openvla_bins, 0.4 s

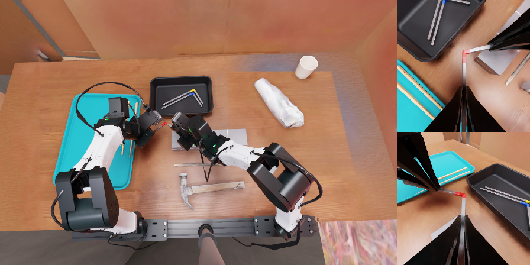R -85 -10 893, -67 -24 70, 58 -76 30, 6. L -182 0 883, 37 4 93, 67 69 -30, 7. Camera 913, -1 -35 -94

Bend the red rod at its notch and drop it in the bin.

127 130 127 129 133 138 0 130 130 127 129 123 117 0
